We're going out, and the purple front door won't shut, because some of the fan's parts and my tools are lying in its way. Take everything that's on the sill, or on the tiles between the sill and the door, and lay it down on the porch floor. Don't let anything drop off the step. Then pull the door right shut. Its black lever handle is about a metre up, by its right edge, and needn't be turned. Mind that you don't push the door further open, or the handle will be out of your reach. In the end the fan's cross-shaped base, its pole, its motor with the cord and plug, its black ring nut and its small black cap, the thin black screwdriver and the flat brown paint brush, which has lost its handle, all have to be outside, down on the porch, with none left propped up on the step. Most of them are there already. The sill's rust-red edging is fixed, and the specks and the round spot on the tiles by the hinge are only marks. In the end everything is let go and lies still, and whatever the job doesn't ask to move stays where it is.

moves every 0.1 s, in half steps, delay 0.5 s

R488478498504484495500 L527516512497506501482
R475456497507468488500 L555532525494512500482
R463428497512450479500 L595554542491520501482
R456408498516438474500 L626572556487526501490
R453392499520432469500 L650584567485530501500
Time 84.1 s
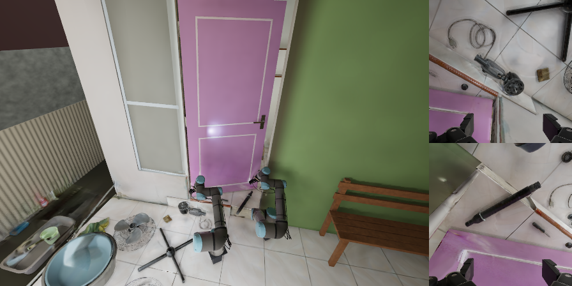C530 R609836632480587545409501458087 L462838597481589542409500458088

R452382503523428466500 L663592572484532503500
R454372508527430461500 L670596575482534502500
R455368513530430460500 L674598576482534502500
R458360521533432457500 L676600577482536502500
R460356526535434453500 L677600575482536502500
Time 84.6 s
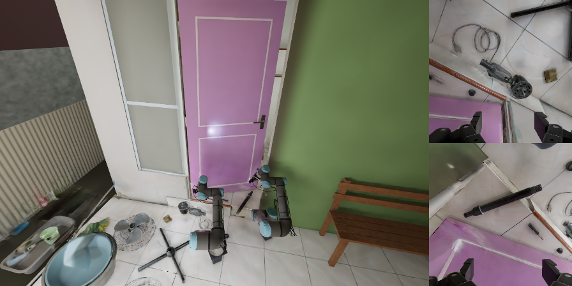C530 R605827631478587545421511440087 L474845602484590540406498466070

R463348535538438450500 L679600576482536502500
R465342540539442448500 L679600576482536502500
R468336550540448445500 L679600576482536502500
R470332557542452441500 L679602576482536502500
R471326566545458438500 L679602576482536502500
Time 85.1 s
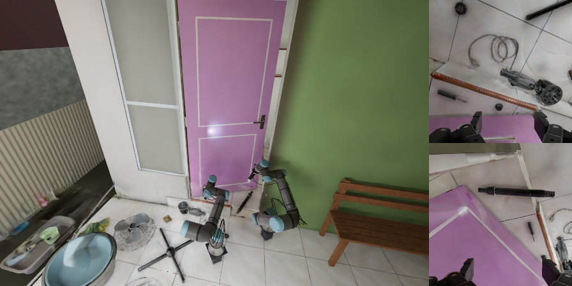C530 R598808633479584550452535420087 L499860614490594533401495484070

R471320572546462436500 L678600578482536502500
R472328573542470439500 L678600578483536500500
R473338571539476442500 L678598578483536500500
R479364562533484453500 L678600578483536500500
R483386551527488461500 L678600578482536502500
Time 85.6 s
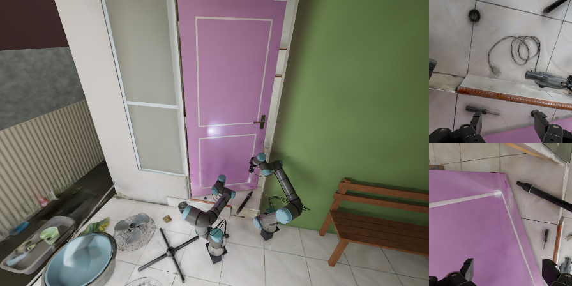C530 R594784640486578561489560421087 L526875625495596526400494503070

R488422536519494473500 L678600578482536502500
R492450522513496483500 L678600578482536502500
R496472511506498489500 L678600578482536502500
R498486506 L679600580482536502500
R499494504 L677600580483536500500
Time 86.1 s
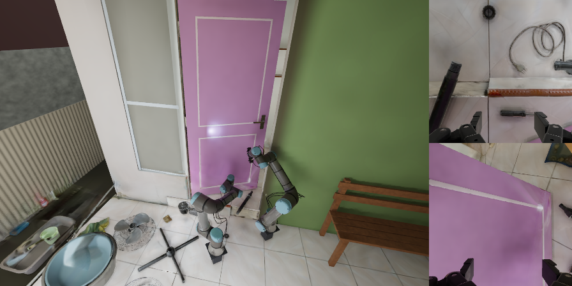C530 R590760650498566575519574435087 L552890637498598517403494522070

L677600580483536500500
L661594572485532501500
L647586564485530501500
L607562545489520500500
L570542529493514502500
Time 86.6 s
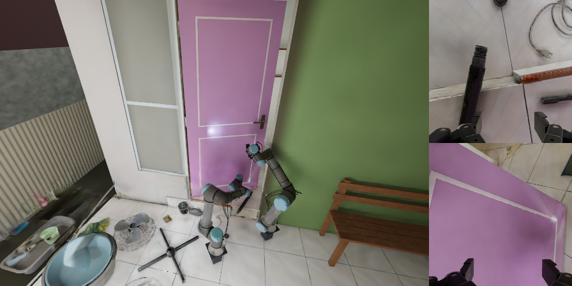C530 R589754653502562578525575439087 L575903648499600509408496539070

L539524515496508500500
L521512508
L509506504
L506502502
hold
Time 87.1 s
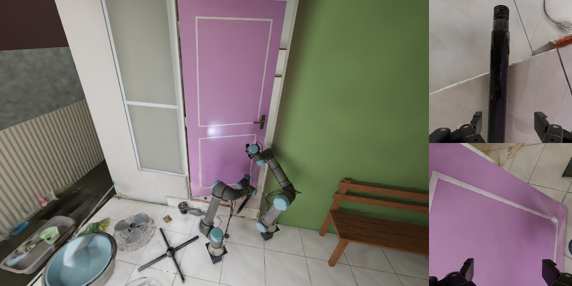C530 R589754653502562578526575440087 L599916658500600501415499553070

hold
hold
hold
hold
L498522499
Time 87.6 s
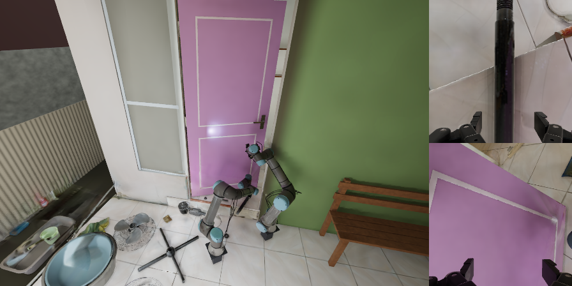C530 R589754653502562578526575440087 L602918659500600500417500555070

L501544498
L501572498
L501594498
L501598498
L501596498
L501582498
L501568498
L498548499
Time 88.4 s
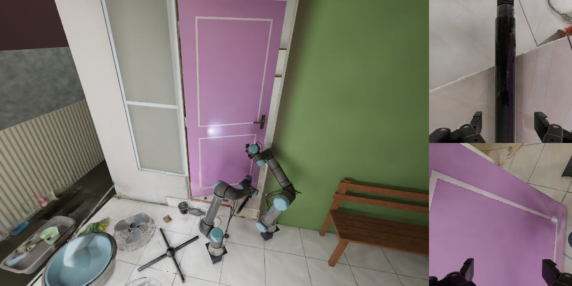C530 R589754653502562578526575440087 L602923659500600500417500555070

L498530499
L498518499
L498510499
L498506499
hold
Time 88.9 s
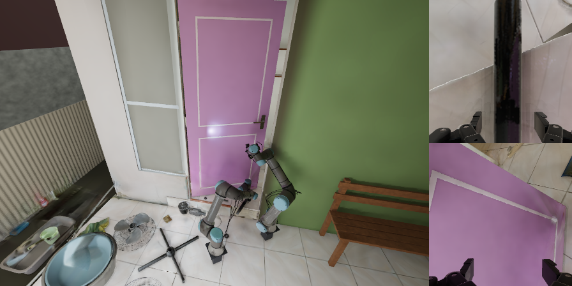C530 R589754653502562578526575440087 L602936659500600500417500555070

hold
hold
hold
hold
L500498500500500500460
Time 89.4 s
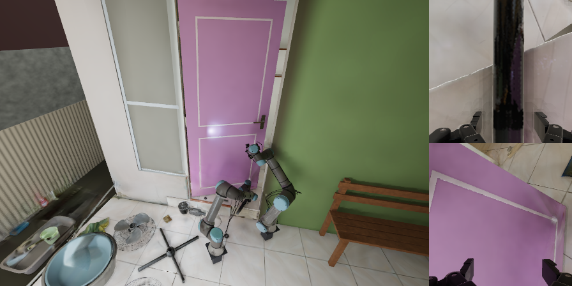C530 R589754653502562578526575440087 L602938659500600500417500555070

L498498499500500500460
L498498499500500500460
hold
L500498500500500500460
L500498500500500500460
L500476500500500500461
